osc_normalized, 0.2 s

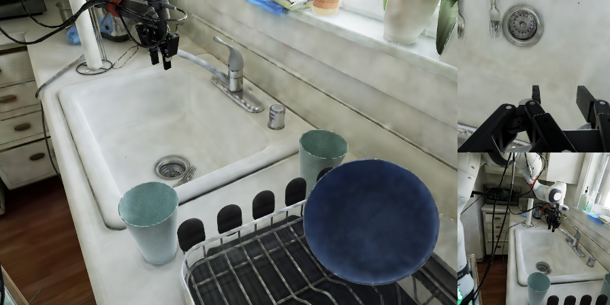R 630 136 129, 1 2 -100, -3 100 2, 45. Camera 130 -522 486, 59 49 -64, 64 -77 0

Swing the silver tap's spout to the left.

[0.153, 0.133, -0.001, 0.000, 0.000, 0.000, -0.03]
